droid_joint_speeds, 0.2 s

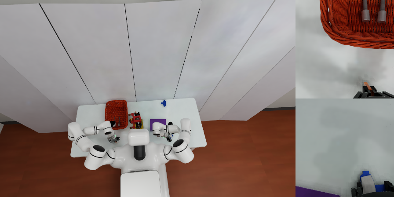R joints 43 102 -155 -98 39 101 165, 215 -257 25, 7 -42 -91, -99 -17 0, 49. L joints -40 -75 155 111 -57 -67 -80, 209 223 39, 0 0 -100, 6 -100 0, 6. Camera -178 -34 1420, 50 -3 -87, -7 -100 0

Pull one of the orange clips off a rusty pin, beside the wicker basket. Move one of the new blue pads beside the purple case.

[-0.08, 0.06, 0.01, 0.11, -0.10, -0.04, -0.09, 0.90, 0.03, -0.05, 0.03, -0.07, 0.05, 0.04, 0.02, 1.00]
